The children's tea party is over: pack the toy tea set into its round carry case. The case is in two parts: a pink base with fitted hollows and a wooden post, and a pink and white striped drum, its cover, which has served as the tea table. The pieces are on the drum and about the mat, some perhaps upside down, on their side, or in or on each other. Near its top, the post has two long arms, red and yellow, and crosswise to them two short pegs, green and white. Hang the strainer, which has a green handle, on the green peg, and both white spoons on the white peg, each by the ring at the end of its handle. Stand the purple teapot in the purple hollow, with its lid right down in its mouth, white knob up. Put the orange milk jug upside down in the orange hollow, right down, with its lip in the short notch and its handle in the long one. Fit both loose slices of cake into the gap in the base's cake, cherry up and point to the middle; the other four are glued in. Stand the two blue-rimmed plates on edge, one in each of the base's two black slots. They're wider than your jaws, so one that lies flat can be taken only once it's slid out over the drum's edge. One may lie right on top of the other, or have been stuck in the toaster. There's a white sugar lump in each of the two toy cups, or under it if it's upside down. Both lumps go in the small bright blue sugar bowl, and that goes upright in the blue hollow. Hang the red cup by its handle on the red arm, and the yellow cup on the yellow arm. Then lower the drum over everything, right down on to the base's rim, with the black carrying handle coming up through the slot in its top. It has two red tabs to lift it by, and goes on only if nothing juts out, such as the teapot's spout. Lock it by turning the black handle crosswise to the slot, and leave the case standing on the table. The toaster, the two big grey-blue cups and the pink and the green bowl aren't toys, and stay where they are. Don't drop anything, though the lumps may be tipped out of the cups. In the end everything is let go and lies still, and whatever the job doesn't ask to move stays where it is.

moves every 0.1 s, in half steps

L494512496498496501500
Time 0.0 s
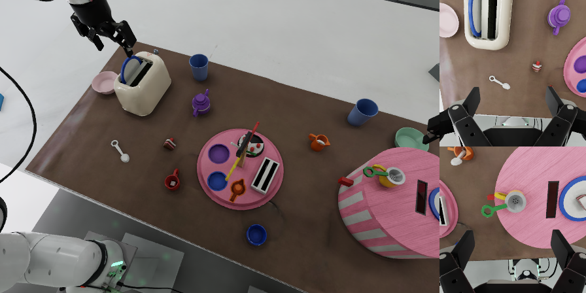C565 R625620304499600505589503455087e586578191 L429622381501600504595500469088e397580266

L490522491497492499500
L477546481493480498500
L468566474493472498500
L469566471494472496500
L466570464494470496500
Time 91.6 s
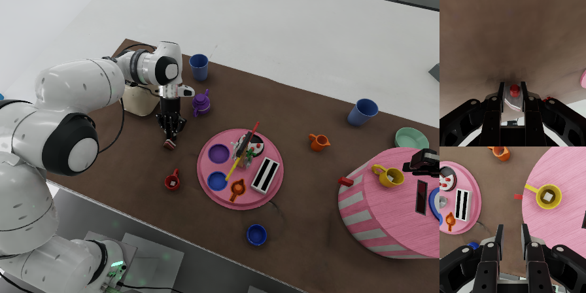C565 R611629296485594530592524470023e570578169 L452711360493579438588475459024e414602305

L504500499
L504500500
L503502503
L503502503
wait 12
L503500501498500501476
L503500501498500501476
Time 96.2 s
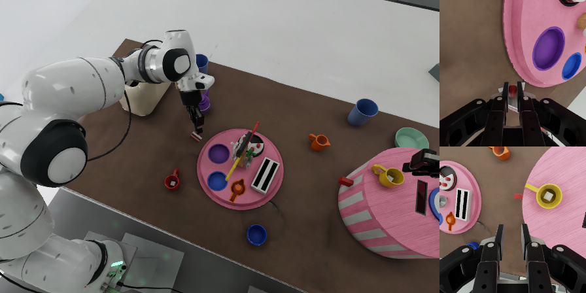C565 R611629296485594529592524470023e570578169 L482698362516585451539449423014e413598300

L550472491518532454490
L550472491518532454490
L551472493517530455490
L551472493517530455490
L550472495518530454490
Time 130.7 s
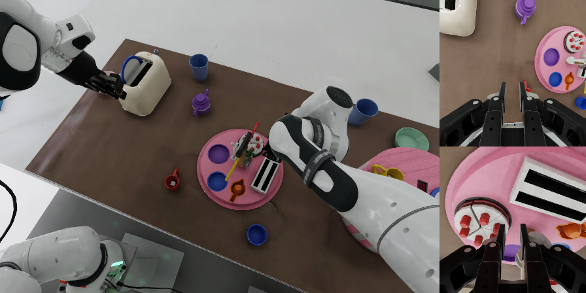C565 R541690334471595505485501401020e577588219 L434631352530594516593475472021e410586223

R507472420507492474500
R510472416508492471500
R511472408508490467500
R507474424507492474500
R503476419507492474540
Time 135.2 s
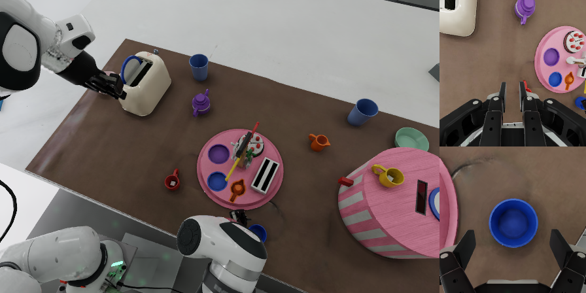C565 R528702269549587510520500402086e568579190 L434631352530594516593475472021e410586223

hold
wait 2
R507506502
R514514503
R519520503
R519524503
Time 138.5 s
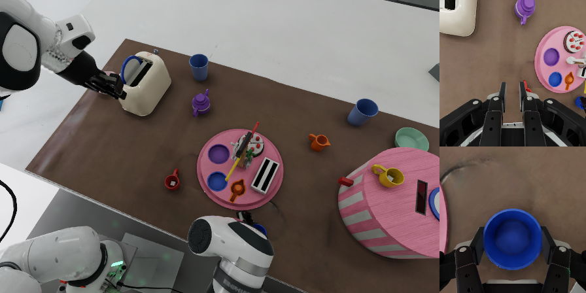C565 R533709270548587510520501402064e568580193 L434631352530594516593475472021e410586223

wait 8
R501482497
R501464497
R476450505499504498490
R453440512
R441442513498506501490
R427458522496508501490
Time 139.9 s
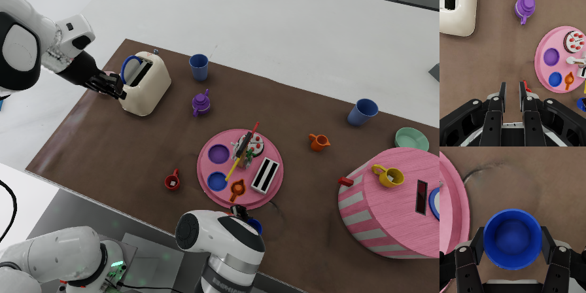C565 R528699273550586512519503402064e567580194 L434631352530594516593475472021e410586223

R423478533494510502490
R418492543494512502490
R421506557493514503490
R428512569492514501490
R434514578494512500490
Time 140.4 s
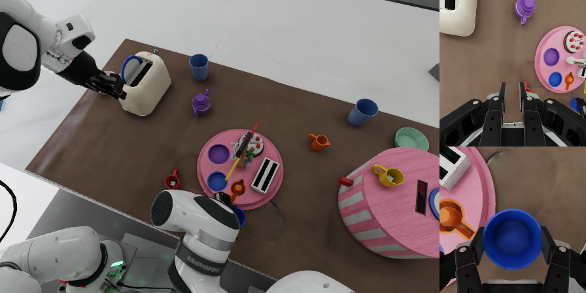C565 R514696282549587508513502401064e562584204 L434631352530594516593475472021e410586223

R451514562496510500490
R461506569497508499490
R466498578499508498490
R466488589499508498490
R474490570499506498490
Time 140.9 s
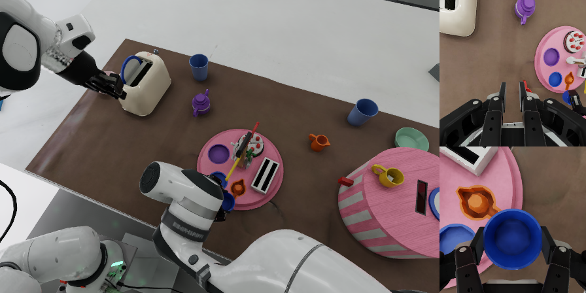C565 R507696295549587505507501400064e557592217 L434631352530594516593475472021e410586223

R475490574499506498490
R476488580499506496490
R476484587499506496490
R479486577
R482502569497502499490
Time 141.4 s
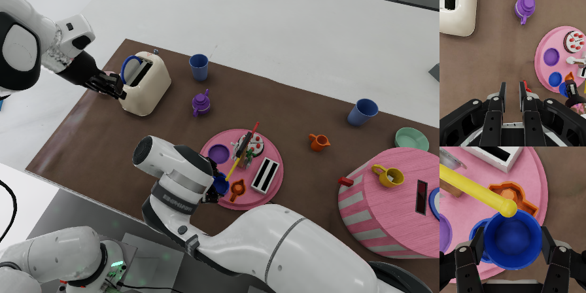C565 R503693307550587503502502400064e552599225 L434631352530594516593475472021e410586223

R487516559
R490520551497500499490
R492520544
R495512532
R498512522
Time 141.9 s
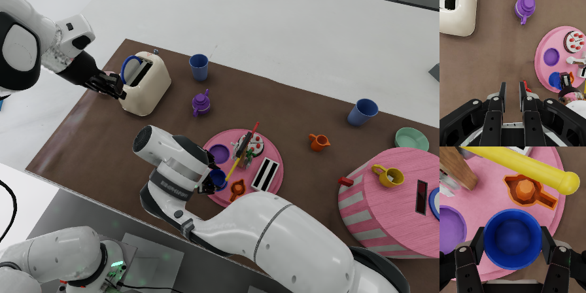C565 R501697314550587501500502400064e549606231 L434631352530594516593475472021e410586223

R501512514
R504512511
R504514511
R505518513
R505518513
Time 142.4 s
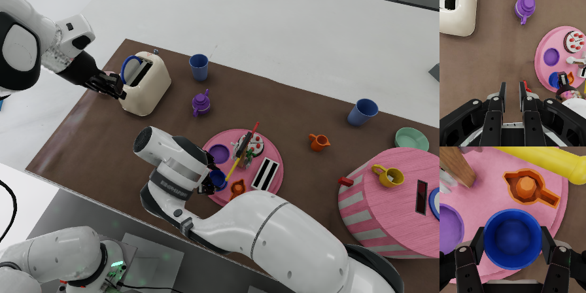C565 R501699314550586500500501400064e548607231 L434631352530594516593475472021e410586223

R503514514
R503508514
R501504514
R501502514
R501502514
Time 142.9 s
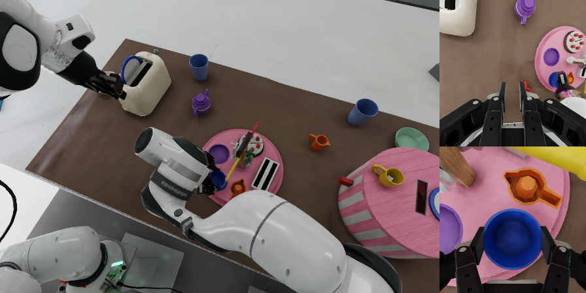C565 R501700314551586501500501400064e548608232 L434631352530594516593475472021e410586223

R501502513
R501502508
R500502506
hold
hold
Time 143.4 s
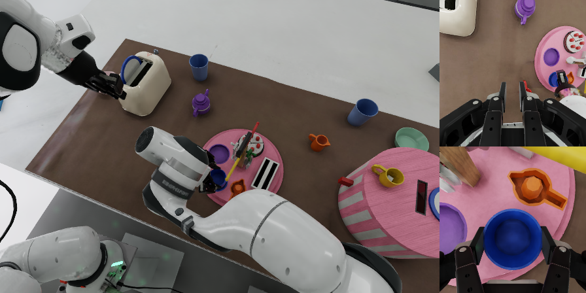C565 R501700315550586502501501400064e548608232 L434631352530594516593475472021e410586223

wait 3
R501500497
R501502497
R501508497
R503514497
R503514497
R504514499
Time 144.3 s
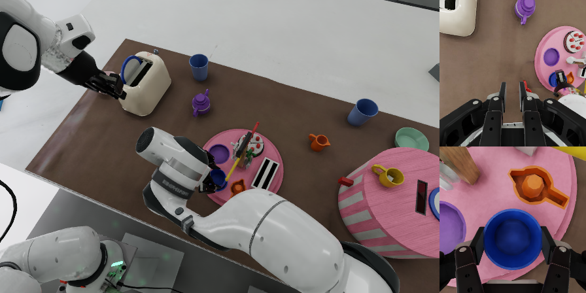C565 R501702315550586501502500400064e547609233 L434631352530594516593475472021e410586223

R504508499
R503504497
R503502497
R503502497
R503502497
R505502496
R505502496
R505500496
R505500496
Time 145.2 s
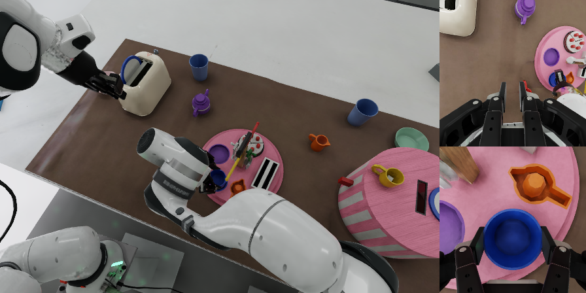C565 R501703316550586501502500400064e547609233 L434631352530594516593475472021e410586223

R503498497
R503496497
R503494497
R501494497
R501494497
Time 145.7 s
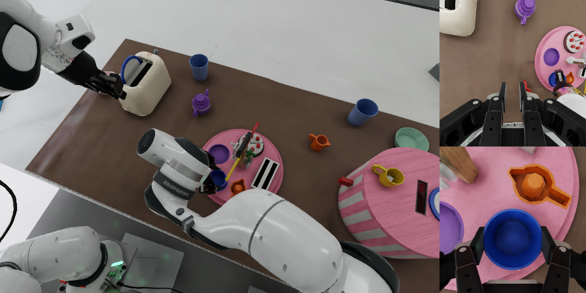C565 R501703315550586501502501400064e547609233 L434631352530594516593475472021e410586223

R501496497
hold
hold
hold
R500504500
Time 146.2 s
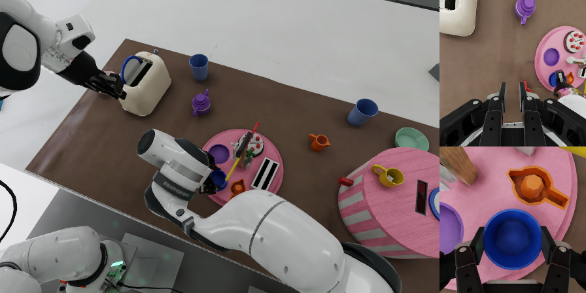C565 R502703315550586502502501400064e548608232 L434631352530594516593475472021e410586223

R501504502
R501510502
R501514502
R501518502
R499522503
R499518503
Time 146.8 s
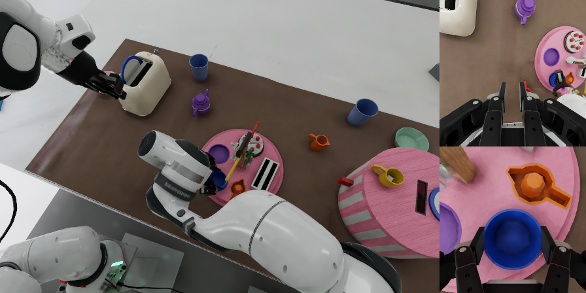C565 R502704315550586502502501400064e548608232 L434631352530594516593475472021e410586223

R499516503
R501518502
R501516502
R501516502
R501514502
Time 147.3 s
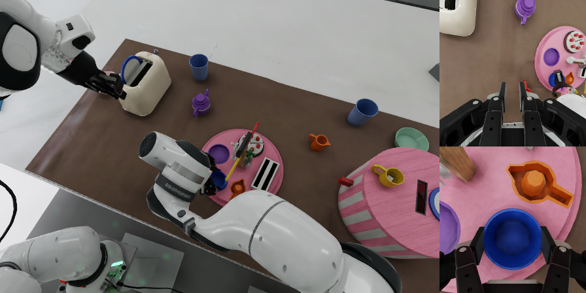C565 R501705315550587502502502400064e548608232 L434631352530594516593475472021e410586223

R501512502
R501512502
R501512502
R501512502
R501508502
R501508502
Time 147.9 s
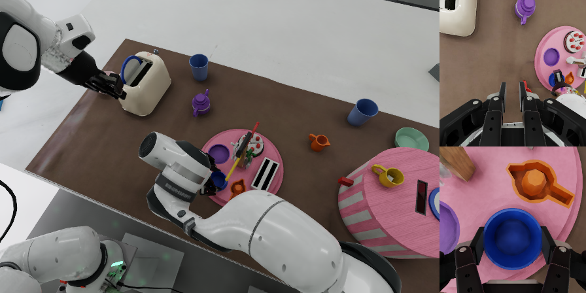C565 R501706315550587502502502400064e548609233 L434631352530594516593475472021e410586223

R501508502497502499514
R501508502497502499514
R501508502497502499514
R501508502497502499509
R495500504
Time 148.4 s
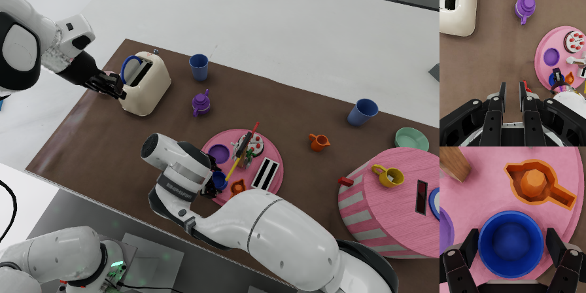C565 R503708315551586501501500400078e547610233 L434631352530594516593475472021e410586223

R491490506
R491486504
R492490501
R493494498
R494498496
